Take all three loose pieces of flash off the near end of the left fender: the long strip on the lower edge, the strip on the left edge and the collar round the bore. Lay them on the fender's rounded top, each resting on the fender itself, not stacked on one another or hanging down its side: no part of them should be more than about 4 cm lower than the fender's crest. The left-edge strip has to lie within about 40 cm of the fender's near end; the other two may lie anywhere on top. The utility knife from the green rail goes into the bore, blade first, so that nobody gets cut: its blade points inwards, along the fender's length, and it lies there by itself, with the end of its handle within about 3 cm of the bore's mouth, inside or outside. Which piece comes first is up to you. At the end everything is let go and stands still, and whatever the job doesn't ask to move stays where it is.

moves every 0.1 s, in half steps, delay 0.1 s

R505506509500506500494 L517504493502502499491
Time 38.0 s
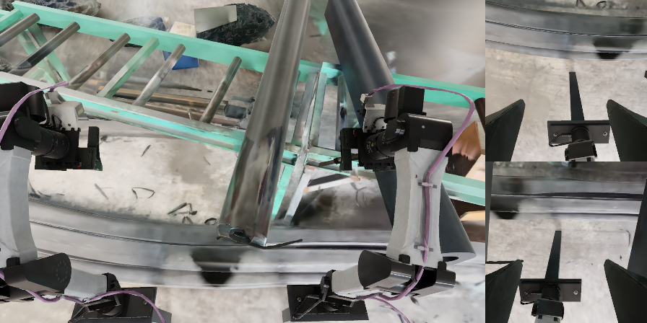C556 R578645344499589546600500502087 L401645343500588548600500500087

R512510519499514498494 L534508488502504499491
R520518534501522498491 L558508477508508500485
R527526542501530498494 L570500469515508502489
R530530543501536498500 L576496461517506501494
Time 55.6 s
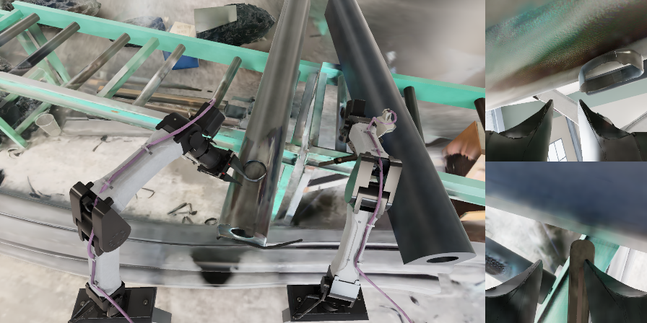C556 R620702401571567523528503404043 L503664343555584494551472581026

R512542471488506503500 L488460501510504493500
R512542471488506503500 L490464501510504493500
R512542471488506503500 L490466501508502493500
R512542471488506503500 L490466501508502493500
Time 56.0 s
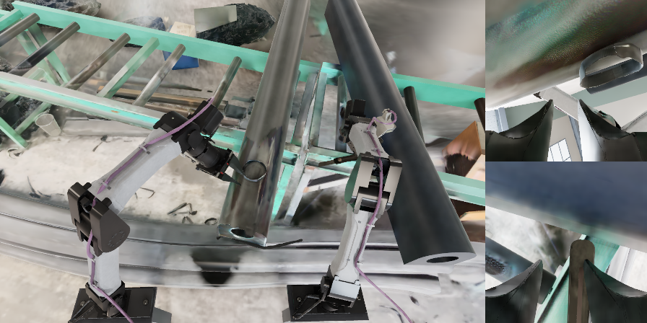C556 R620702401571567523528503404043 L503663343555583495552470580026

R512542471488506503500 L492466500507502494500
R512542471488506503500 L494470500507502494500
R512542471488506503500 L498480499505502494500
R512542471488506503500 L499492498
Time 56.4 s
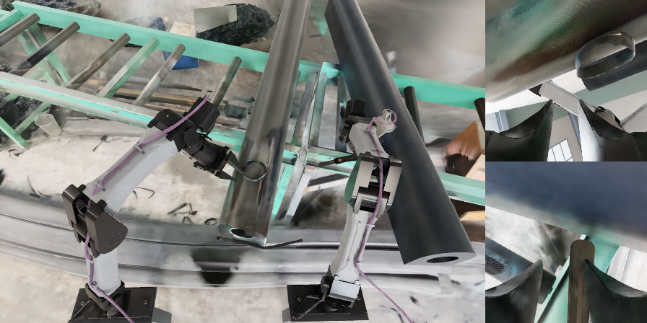C556 R620702401571567523528503404043 L501659343557582498552466578026

R512542471488506503500
R512542471488506503500 L502504501
R512542471488506503500 L502504501
R512542471488506503500 L502504501
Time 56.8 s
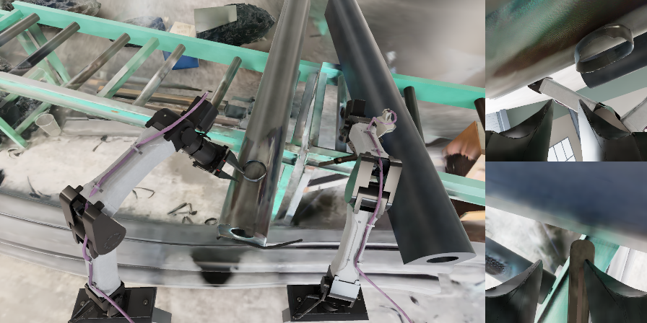C556 R620702401571567523528503404043 L501658343557582497552466578026

R512542471488506503500 L502506501
R512542471488506503500 L501506502
R512542471488506503500 L501506502
R512542471488506503500 L501506502
R512542471488506503500 L501506502
R512542471488506503500 L501506502
R512542471488506503500 L501506502
R512542471488506503500 L501506502
R512542471488506503500 L500506500
R512542471488506503500 L500506500
R512542471488506503500 L500506500
R512542471488506503500 L500506500
R512542471488506503500 L500506500
R510542472488506503500 L500506500
R507542475488506503500 L500506500
R502542479488506503500 L500506500
R497540482488506503500 L500506500
R497540484490506503500 L500504500
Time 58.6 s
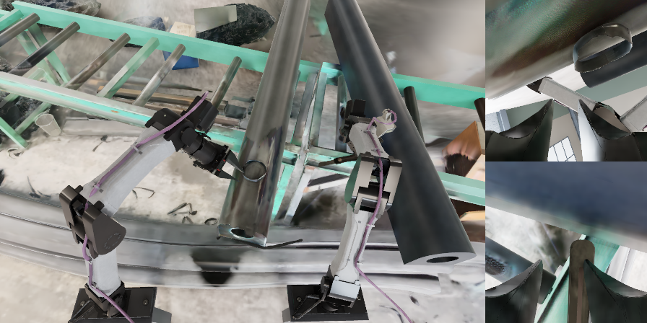C556 R620702401571566522527503404043 L501658343558582498552465578026

R495540489490504503500 L500504500
R492540494490504503500 L500504500
R491540498490502503500 L500504500
R492540502490502503500 L500504500
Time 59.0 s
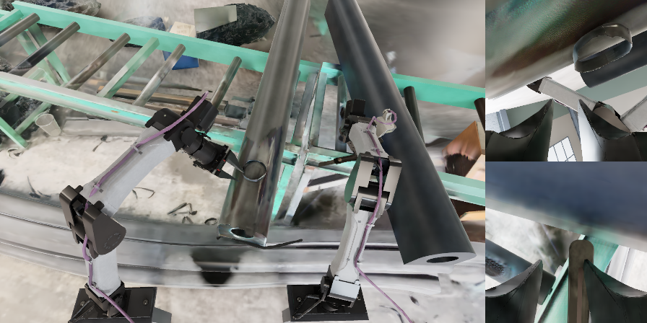C556 R621702401572566521526502403043 L501658343558582498552465578026

R493540504491502505500 L500504500
R491540505493502504500 L500504500
R490540503495502506500
R490540501495500506500
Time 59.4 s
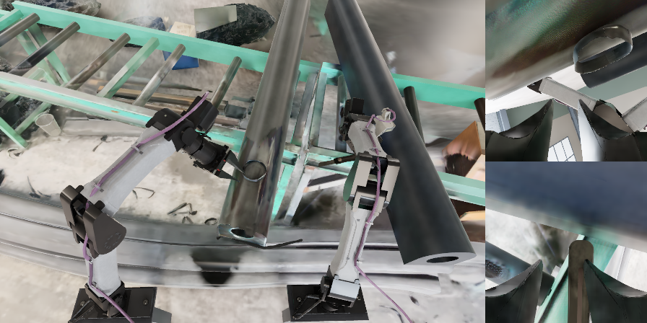C556 R621702401572566519526500403043 L501658343558582498552466578026

R490540501495500506500
R490540501495500506500
R490540501495500506500
R490540501495500506500
R490540501495500506500
R490540501495500506500
R490538503495500506500
R489538505495500506500
R489536512495500506500
R490532515495500506500
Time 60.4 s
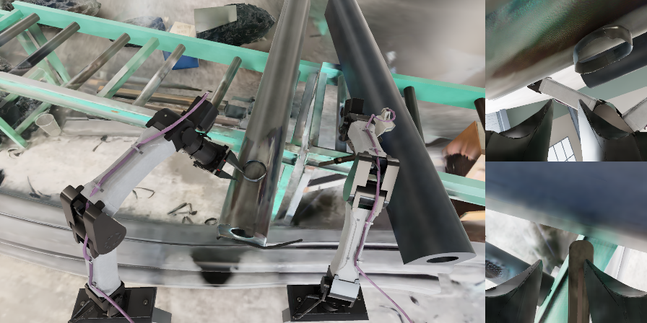C556 R621702401573566518526499403044 L501658343558582498552466578026

R489530520498500507500
R486528523500500506500
R485526525502500506500
R483524528502500508500
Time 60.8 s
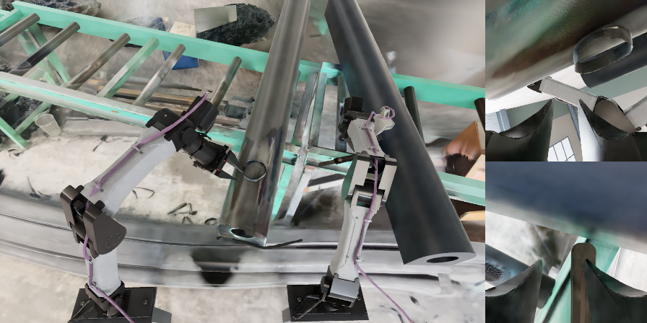C556 R621702403573566516525496403044 L501658343558582498552466578026

R485522525502500508500
R484522524504500507500
R483520522506500507500
R482522518506500507500
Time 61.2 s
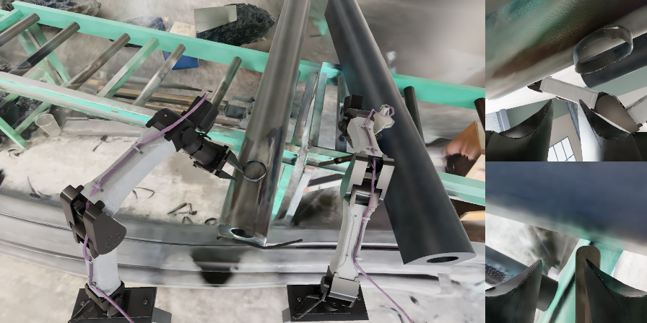C556 R622702404573566515525495403044 L501658343558582497552466578026

R484522517504500507500
R484522517504500507500
R484522517506500507500
R484522515507500508500
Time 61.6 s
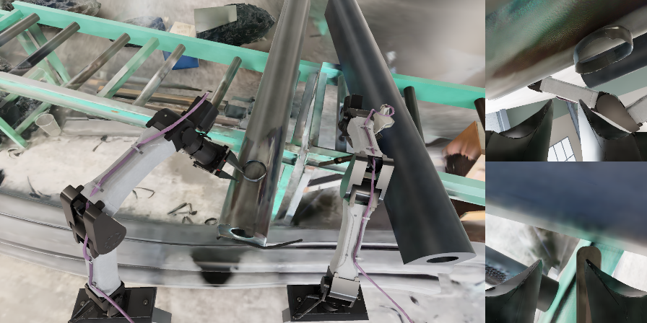C556 R622702404573566515525495403044 L501658343558582497552466578026

R484522515505500509500
R485520513504500507500
R486510510504500507500 L487504491512510505500
R490502507504500507500 L473508481524522510500
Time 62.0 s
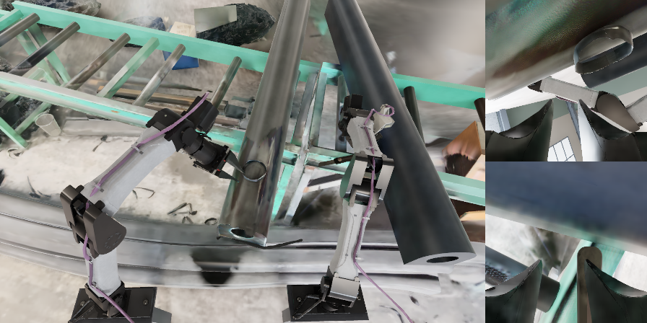C556 R622702404573566515525495403044 L501659343557582497553466578026

R493488498504500507506 L463506473535532513500
R497472490504500507506 L458490471545538512500
R498472473504498505507 L453474468553540509500
R503468460504498505505 L451466469557542508500
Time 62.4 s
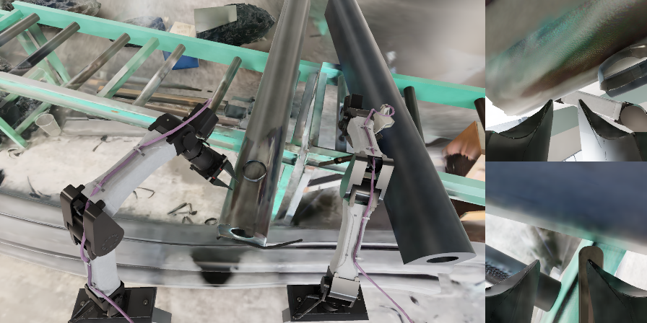C556 R621702404572567516525497403050 L495665340549587498566464566026

R505470453 L454470472557544508495
R511470459 L459476473555546511495
R510470472 L459482473554546513500
R509466483 L457482475554546513500
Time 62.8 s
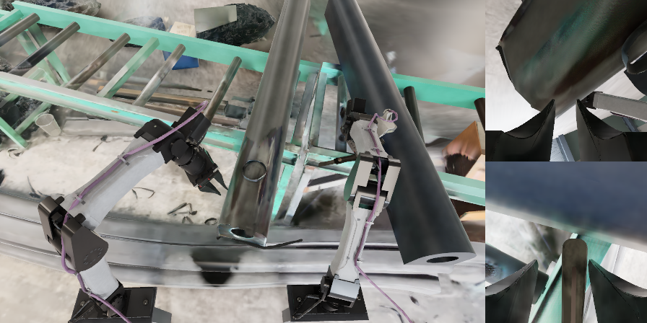C556 R621704398570570515525495403053 L488665335544589506580457542021

R508452493507500496500 L456478478555546511500
R509452495507500496500 L456476478555546511500
R509454495507500496500 L456476478554546513500
R509456495507500496500 L458478479554544513500
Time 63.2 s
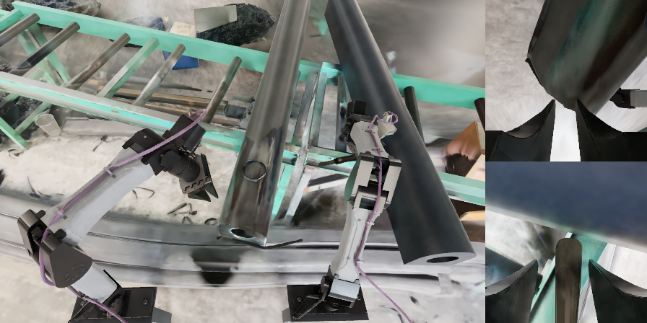C556 R621704398569570515525495403053 L483665331542590513588456519021

R508462498507500496500 L457480481552544514500
R506472500507500496500 L457480481553544516500
R502484501507500496500 L456480484553544516500
R502490499505500496500 L458480485553544516500
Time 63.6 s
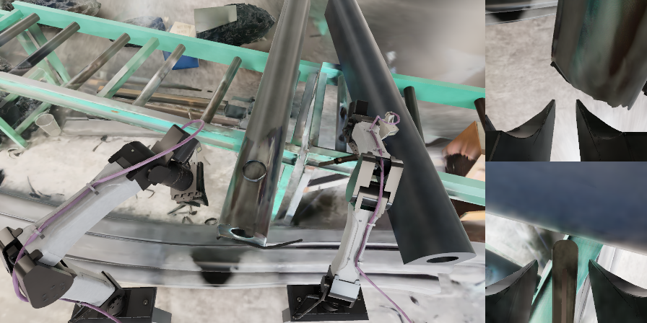C556 R622704397570570515525496403053 L476666326539589524592463487021

R502488499 L456480486553544516500
R502494499 L456478486551544516500
R502500499 L458478485551544516500
R502504499 L462478490548540513500
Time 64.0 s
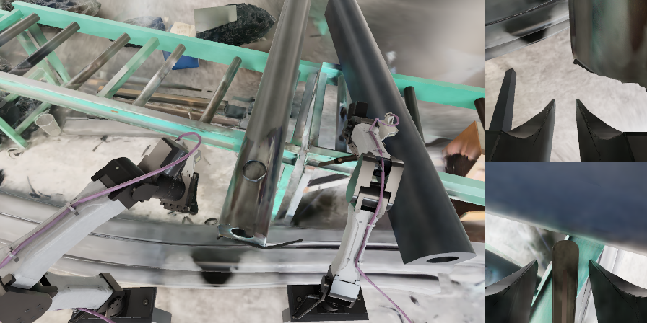C556 R622704397570569517525498403053 L469666323538586533589475462021

R501506498 L471480494539532511500
R501508498 L474480497534526511500
R501510496 L480480497531524507500
R499510496 L480480497531522505500
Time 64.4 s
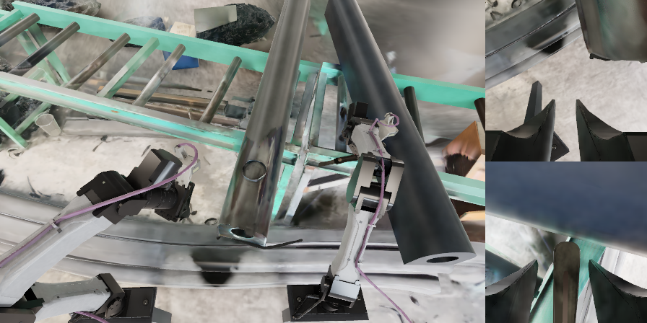C556 R622704398571569518525499403053 L465667321538584538584486447021

R499512496 L482478497531522505500
R499512496 L487478498526516503500
R499512496 L487478500524516503500
R499512496 L485478500526516503500
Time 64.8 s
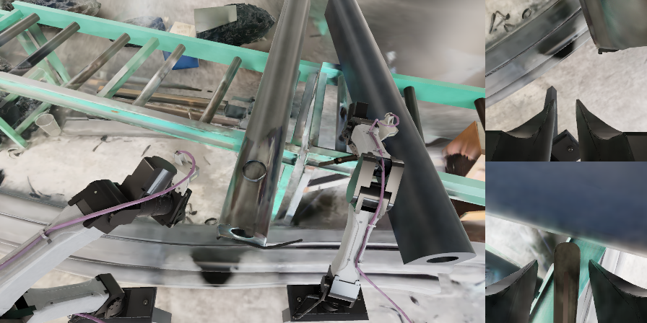C556 R622704398571568518525499403053 L463667320539582542579493439021

R499512496 L490478501523514501500
R499512496 L494478502519510501500
R499512496 L499478502514506498500
R499512496 L499480502512504499500
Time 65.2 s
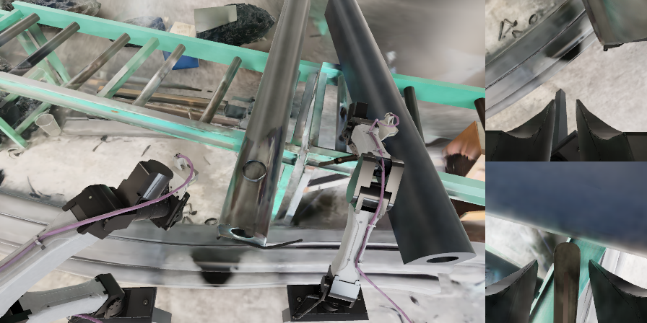C556 R622704398571568518525499403053 L462667319540581543576498435021

R499512496 L499480504512504497500
R499512496 L501480504512502497500
R499512496 L501482502510502497500
R499512496 L498488501506500498500
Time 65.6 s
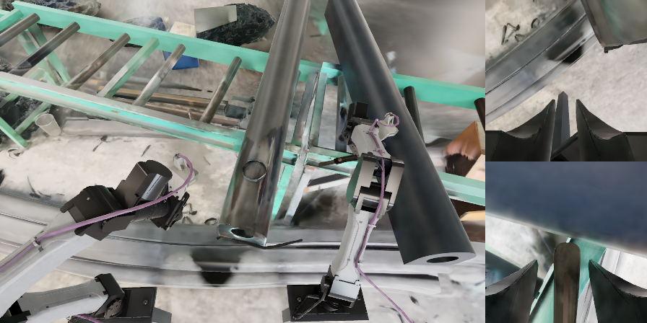C556 R622704398571568518525499403053 L462665319541579546575499434021

R499512496 L499492502
R499512496 L501494502
R499512496 L502496501
R499510496 L502496501
